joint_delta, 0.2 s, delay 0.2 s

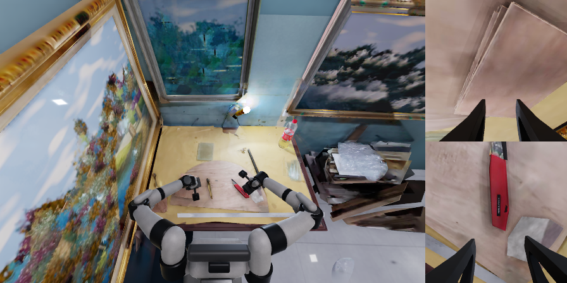R joints -60 59 -73 -102 66 54 -5, 408 -224 127, 16 14 -98, 64 -77 -1, 49. L joints -53 42 -73 -95 -57 -16 -67, 454 156 70, 24 23 -94, -30 94 15, 29. Camera -57 30 1223, 62 -2 -79, -1 -100 2

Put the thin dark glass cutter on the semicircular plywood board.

R498500497497504504504501 L491545512534489467541502
